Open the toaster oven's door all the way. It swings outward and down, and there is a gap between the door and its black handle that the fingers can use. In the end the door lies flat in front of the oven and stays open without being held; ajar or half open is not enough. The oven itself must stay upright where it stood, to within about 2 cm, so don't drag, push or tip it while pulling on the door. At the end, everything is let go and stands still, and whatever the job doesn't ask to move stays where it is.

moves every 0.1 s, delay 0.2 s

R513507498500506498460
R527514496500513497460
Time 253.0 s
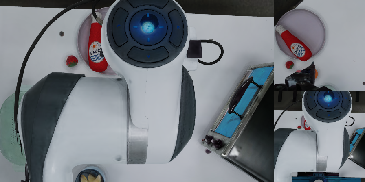C587 R500658269501600507575503434084e501580143

R532516495501516496460
R540519494501518495460
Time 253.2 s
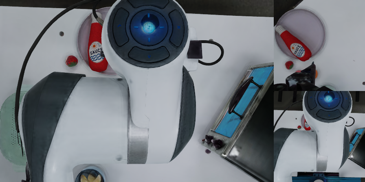C587 R502660269502600506572503431067e501580143

R543519493502520494460
R539515492502518494460
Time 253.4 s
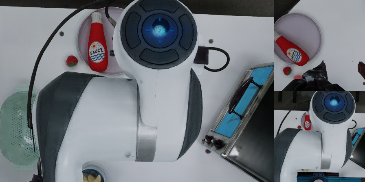C587 R506662269503600506568502427047e502580143

R540515491502519494474
R542515489502520494489
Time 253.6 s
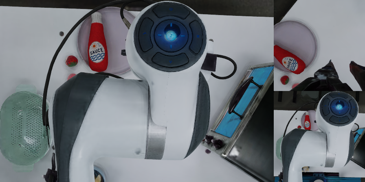C587 R513666268507600505559500419012e502580143

R538512490502518494500
R540514489502519494500
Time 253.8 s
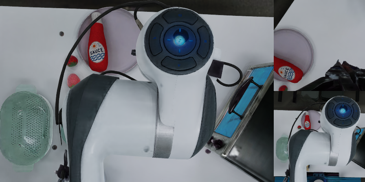C587 R517669268509599505553500415001e503580143

R542515489502520494500
R538513490502519494500
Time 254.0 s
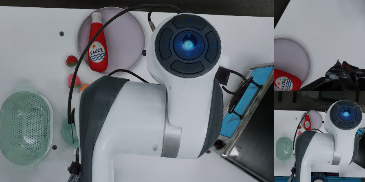C587 R524672266512599504543498410001e503580143

R540514490502519494500
R541516491501520494500
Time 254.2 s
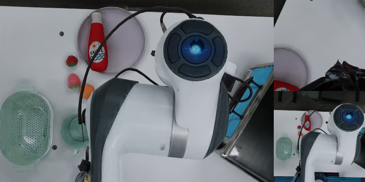C587 R528674265514599503536498407001e504580143

R538515493501518494500
R540517495501519494500
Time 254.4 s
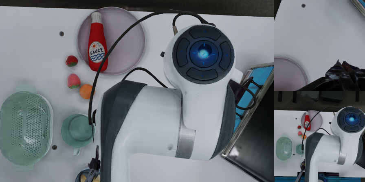C587 R534676264516599502527498404001e504580143

R543519496501520493500
R539518497501518494500
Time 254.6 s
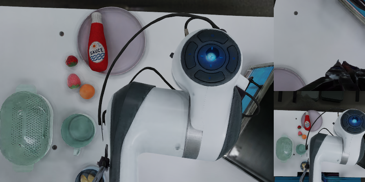C587 R539679262519598501518497402001e505580144

R541519497501519494500
R543520497502520493500
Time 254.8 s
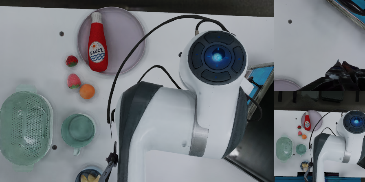C587 R546682261521598498506497400001e506581145

R540517497502518493500
R541518497501519493500
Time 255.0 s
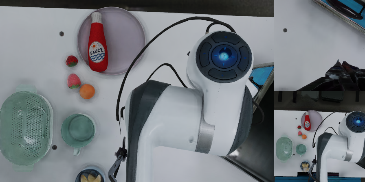C587 R551685260523597496497497400001e507582147

R543519496501520494500
R540516498501518494500
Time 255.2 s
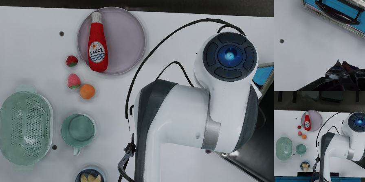C587 R557688259525597495488498401001e507582149

R543516499501518493500
R543515500501518493500
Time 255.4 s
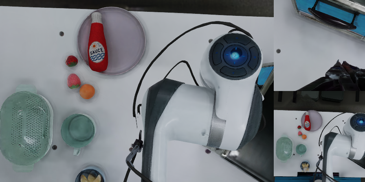C587 R562691257526596492478498403001e508583151

R541513502501518493500
R531508505501513495500
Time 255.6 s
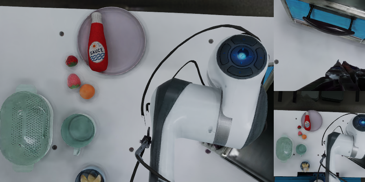C587 R566694256527596490472499404001e509584152

R528506506501511495500
R526505506501510495500
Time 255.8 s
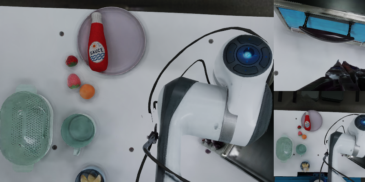C587 R570696255528595488464499407001e510585154

R525504505501509495500
R524503505501508495500
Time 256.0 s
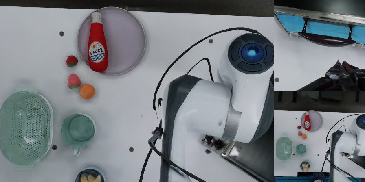C587 R573698255528595487459500409001e511586156

R522502505500507495500
R520502505500506496500
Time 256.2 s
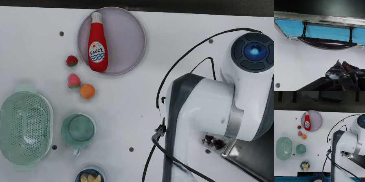C587 R576699255529595486455501411001e511587158

R519501505500506496500
R519501504500506496500
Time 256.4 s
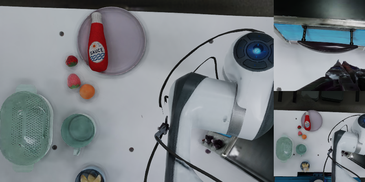C587 R577700255529594485452501412001e512587159

R519501504500506496500
R517500504500505496500
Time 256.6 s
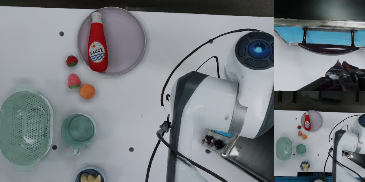C587 R578701255529594485451501413001e512587159

R514498505500503497500
R512497505500502497500
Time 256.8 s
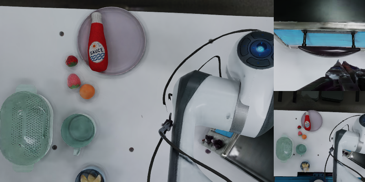C587 R580701254530594484449502414001e512588160

R510496505500502497500
R509496505500502497500
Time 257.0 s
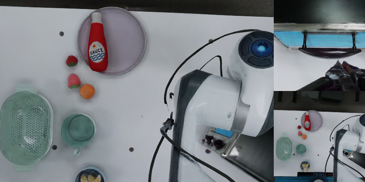C587 R580702254530594484448502415001e513588160

R509496504500502497500
R509497504500502497500
R509497504500502497500
R509497504500501497500
R509497504500501497500
R509497504500501497500
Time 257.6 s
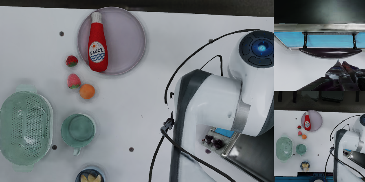C587 R581701255530594484448502415001e513588161

R509497504500501497500
R509497504500501497500
R509497504500501497500
R508497504
R506498504
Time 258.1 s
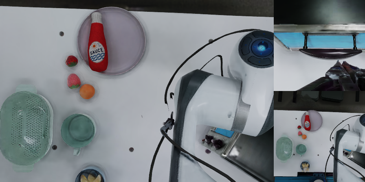C587 R581701255531594484448503415001e513588161

R504499502
hold
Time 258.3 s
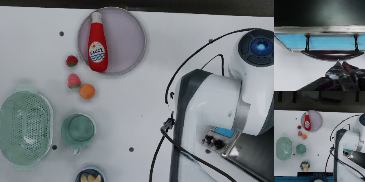C587 R582701255532594484447503415001e513589161

hold
hold
